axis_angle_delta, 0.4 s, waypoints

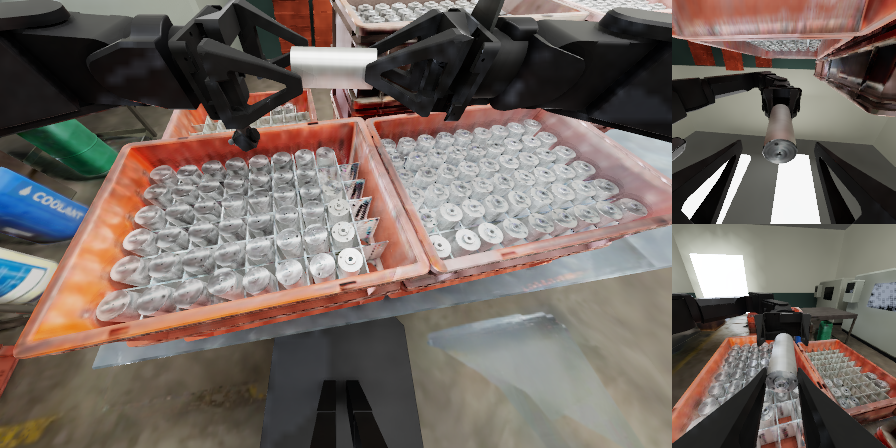R 465 -19 353, 1 100 0, 100 -1 0, 34. L 466 68 354, 0 -100 0, 100 0 2, 82. Base. Camera 218 25 444, 50 0 -87, 0 -100 0

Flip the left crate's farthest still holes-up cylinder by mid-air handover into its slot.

right gripper: 1.8
left position: 0.0 0.0 0.0; rotation: 0.16 0.99 0.00 0.1; gripper: 4.3
base: 0.0 0.0 0.0
